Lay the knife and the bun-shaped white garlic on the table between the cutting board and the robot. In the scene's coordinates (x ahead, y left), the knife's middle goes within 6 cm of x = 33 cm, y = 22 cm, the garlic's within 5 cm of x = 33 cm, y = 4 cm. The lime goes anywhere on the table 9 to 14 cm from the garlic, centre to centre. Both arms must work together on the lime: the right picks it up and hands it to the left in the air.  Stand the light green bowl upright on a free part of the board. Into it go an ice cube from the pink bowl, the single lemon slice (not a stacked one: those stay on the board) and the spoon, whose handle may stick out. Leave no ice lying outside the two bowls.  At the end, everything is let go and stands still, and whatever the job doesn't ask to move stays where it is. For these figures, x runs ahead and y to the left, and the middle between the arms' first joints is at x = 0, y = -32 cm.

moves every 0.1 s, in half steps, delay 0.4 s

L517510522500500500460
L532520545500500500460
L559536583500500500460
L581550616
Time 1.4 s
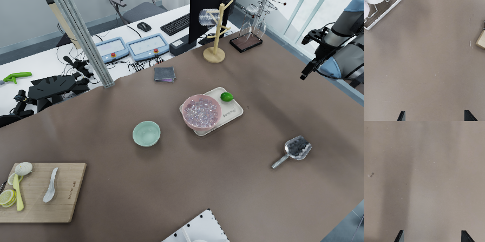C560 R650650396504600497581499559087 L284645190498600503586500550088

L598560641498500499467
L610566654498500499482
L616570660498500499491
L619572664498500499491
L619574664
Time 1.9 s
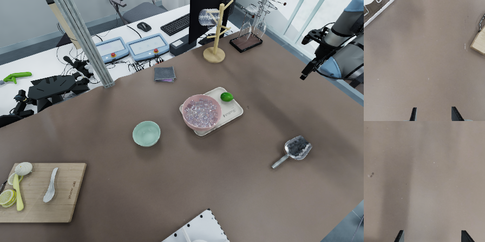C560 R650650396504600497581499559087 L289649198498600503586500551052

L619574664
L620574666499498498500
L620574666
L619572664
L618572660498498499500
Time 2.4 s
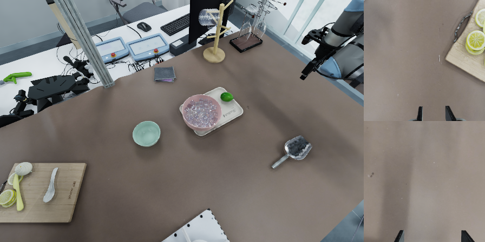C560 R650650396504600497581499559087 L306660222498600501586501551038

L604562639
L588554619
L562538580
L539524551
L522514527
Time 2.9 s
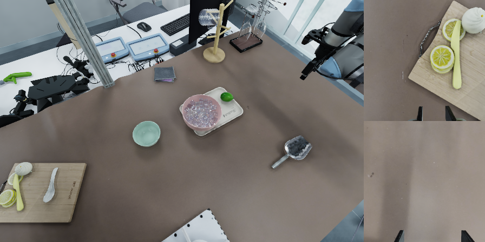C560 R650650396504600497581499559087 L325672249499600501586500552038

L510506514
L506504507
L503502503
hold
hold
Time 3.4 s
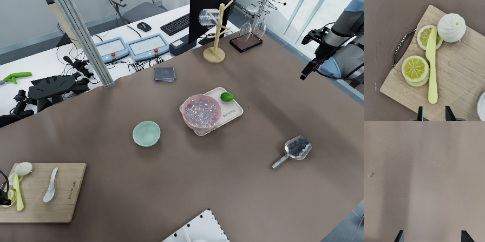C560 R650650396504600497581499559087 L332676258499600500586500552038

hold
L501532502
L499564502499502498500
L499586504
L499598504
L499588504
L499574502
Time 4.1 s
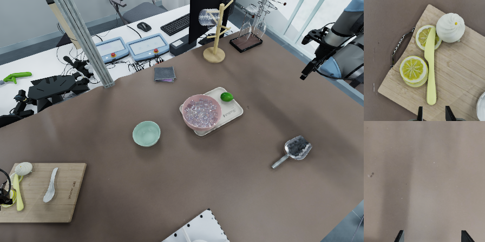C560 R650650396504600497581499559087 L333678259499600500586501552038

L501550502
L500530500
L500516500500502500476
L500506500500502500476
L500502500500500500476
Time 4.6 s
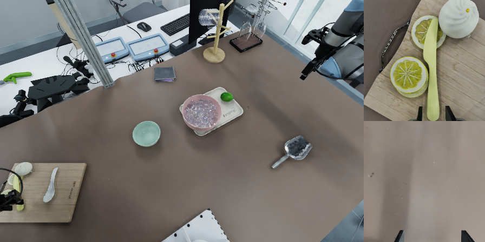C560 R650650396504600497581499559087 L333690259500600500586500551038

hold
L501500502500500500491
L501500502500500500494
L501484502500500500480
L500466500500500500480
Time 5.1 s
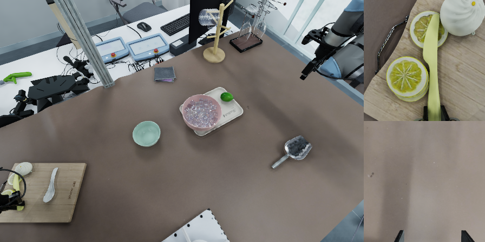C560 R650650396504600497581499559087 L333693259500600499586500551021

L504436491502500499480
L510408483
L517420464
L526438451
L523460456
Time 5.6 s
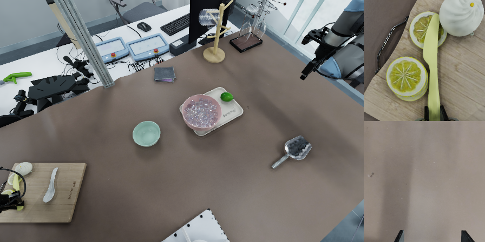C560 R650650396504600497581499559087 L333692259500600499586500551021

L516478468
L511488480
L506494490
L503498495
hold
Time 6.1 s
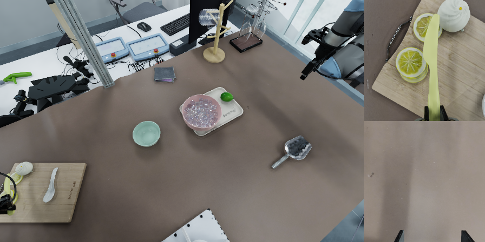C560 R650650396504600497581499559087 L336681254500600500586500551021

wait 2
L515498471
L532498443
L556498399
L576498364
L591498337
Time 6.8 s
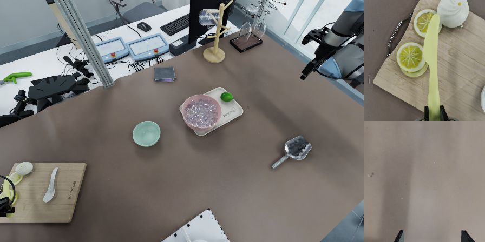C560 R650650396504600497581499559087 L336681253500600500586500551021

L601498322
L605496312
L608496309
L603522319
L595548330
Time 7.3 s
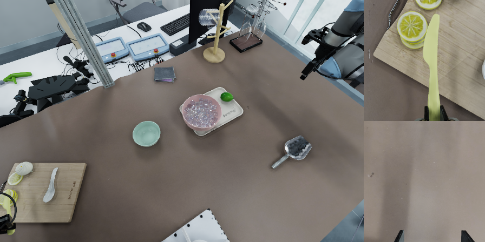C560 R650650396504600497581499559087 L346681234500600500586500551021

L570574374
L546590414
L526582451
L511572474
L504550486
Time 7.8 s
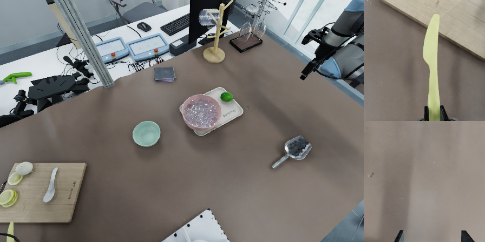C560 R650650396504600497581499559087 L362685207500600500586500551020

L503530495
L502516499500500500516
L500508500500500500516
L501504502500500500516
L501502502500500500516
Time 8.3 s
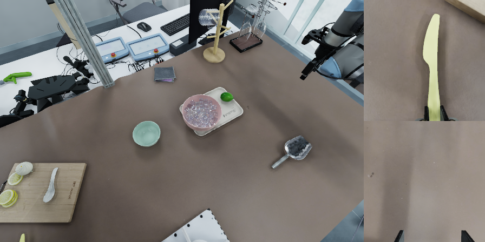C560 R650650396504600497581499559087 L365695201500600500586500551020

L501500502500500500509
hold
hold
L500470500
L501438502
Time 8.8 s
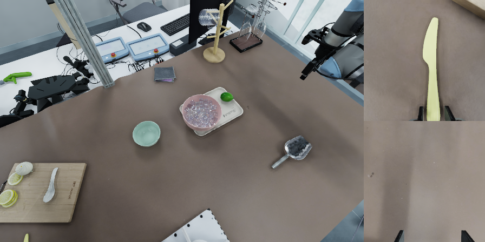C560 R650650396504600497581499559087 L365696201500600500586500551036

L492390517500500500540
L483354530500500500540
L463362575500500500540
L445382615500500500540
L431420651500500500528
L422450678500500500512
L413472691
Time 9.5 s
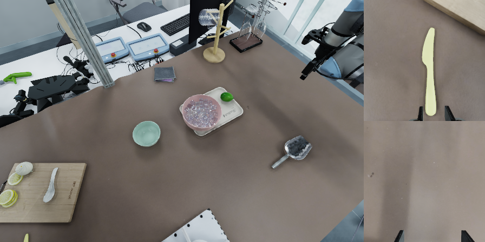C560 R650650396504600497581499559087 L364685203500600500586500551044

L409484698
L407490701
L406492703
L406494703
L406494703
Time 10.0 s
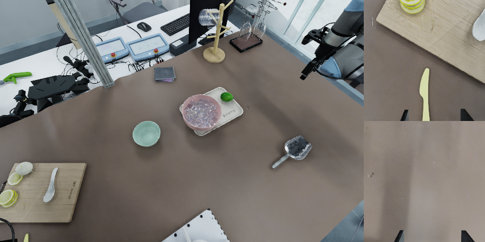C560 R650650396504600497581499559087 L354674225500600500586500551080

L406496703
L406496703
L408496703
L409494700
L421494674
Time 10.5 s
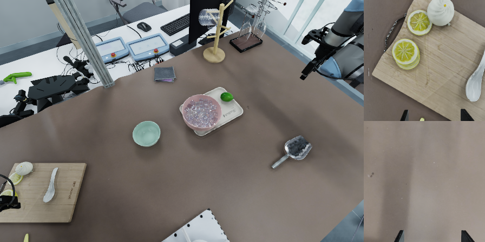C560 R650650396504600497581499559087 L339674259500600500586500551080

L432494648
L452494603
L469496565
L483496536
L491496519
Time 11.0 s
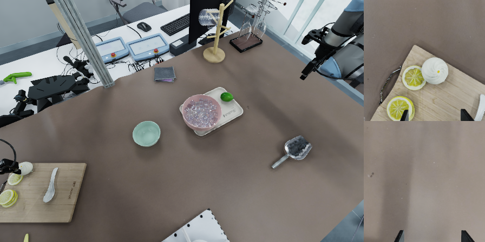C560 R650650396504600497581499559087 L327674285500600500586500551080

L494498510
L497498505
L497498503
L499498502
hold
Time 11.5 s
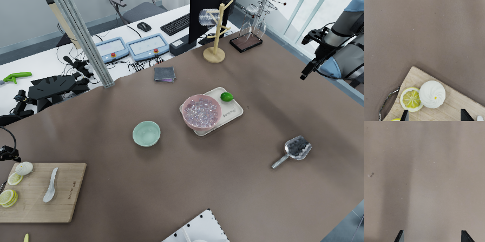C560 R650650396504600497581499559087 L323674295500600500586500551080

L499498502
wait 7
R471508500500478500500 L500534500
R442516500500454500500 L502566501
R406524500499428502500 L502594501
R380528501499408502500 L504610501
R363532501499398502500 L504602501
R355534502499390504500 L504588501
R351536501499388504500 L504562501
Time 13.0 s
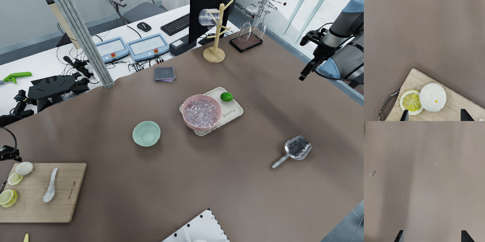C560 R648651396504600497576499565087 L322676296500600500586500551080

R351536501499386504500 L504540501
R350538499499386502500 L504522499500500500469
R352538498499386502500 L504512499500500500469
R350538499499386502500 L504506499500500500469
R350538499499386502500
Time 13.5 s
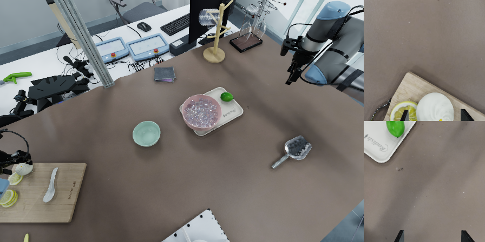C560 R626656397503600498528501596087 L322690296500600500586500551080

R350538499499386502500 L502500499500500500485
R350538499499386502500 L501500498500500500494
R350538499499386504500 L501482498500500500460
R350538499499386504500 L501466498500500500460
R350540499499386504500 L508432491500500500460
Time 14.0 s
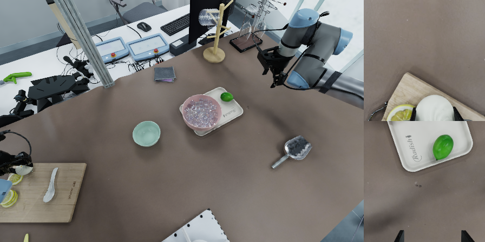C560 R606661397503600499474501597087 L322692296500600500586500551056

R350540499499386502500 L512404484
R361536500499394502500 L525414472
R371534499499400502500 L539434462
R406524500501428502500 L534458465
R437516499501452502500 L526476474
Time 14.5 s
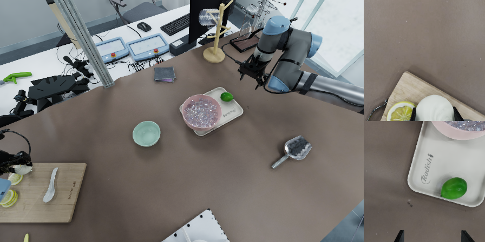C560 R581668397501600500421501561087 L323687296500600500586500551056

R465508500500474500500 L515488481
R481504499500486500500 L509494489
R490502501500494500500 L504496493
R496502499 L503498495
L501498496
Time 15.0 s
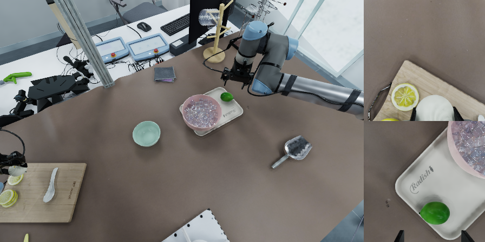C560 R566672397500600500403500524087 L328679292500600501586500551056

L499498496
L499498496
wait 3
R498526501 L524498476
R499552502500502500500 L550498457
R499586502 L593500424
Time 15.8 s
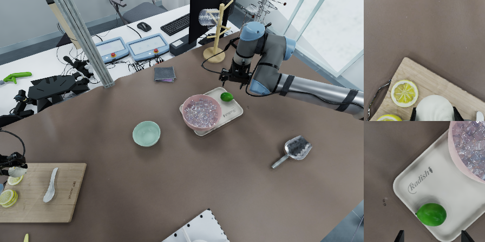C560 R565672397500600500402500522087 L328679291500600500586500551056

R499610502500506500500 L626500396
R498606501 L652500376
R498596501 L667500363
R498578501 L674498357
R500566500 L677498354
R500546500 L678498352
